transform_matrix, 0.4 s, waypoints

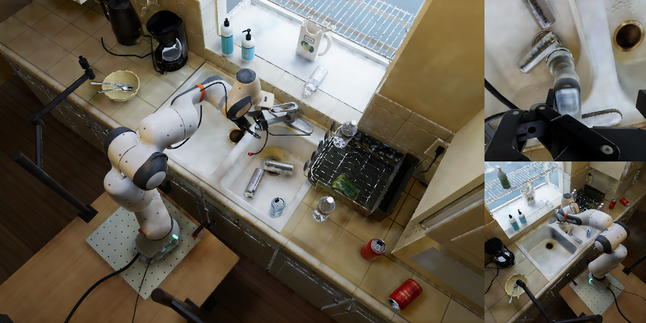R 564 -68 159, 17 -4 -98, 25 97 0, 88. Camera -113 -530 1410, 35 28 -89, 64 -77 1
matrix: -0.952 0.252 0.171 0.564 0.248 0.968 -0.042 -0.068 -0.176 0.002 -0.984 0.159; gripper: 0.088

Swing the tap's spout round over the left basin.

matrix: -0.869 0.470 0.156 0.583 0.463 0.882 -0.081 -0.019 -0.176 0.002 -0.984 0.158
